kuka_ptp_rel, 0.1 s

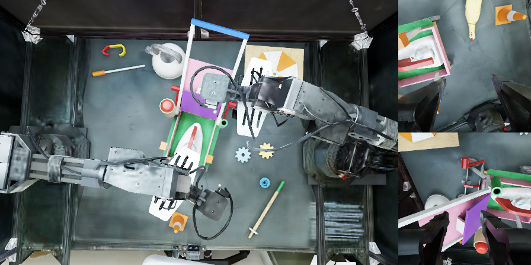R joints -17 -3 -9 -6 85 -8, 136 -93 293, 19 23 -95, -97 17 -16, 37. L joints -5 14 -22 -8 96 19, -60 51 249, -13 -2 -99, -89 44 11, 60. Camera 11 3 855, 8 -1 -100, 1 -100 2

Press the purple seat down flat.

R: PTP_REL {A1 -2.46, A2 5.19, A3 -6.71, A4 5.78, A5 5.39, A6 0.37}
R: GRIP(37.8)
L: PTP_REL {A1 -2.60, A2 2.67, A3 -0.18, A4 1.57, A5 -2.22, A6 -1.18}
L: GRIP(60.4)
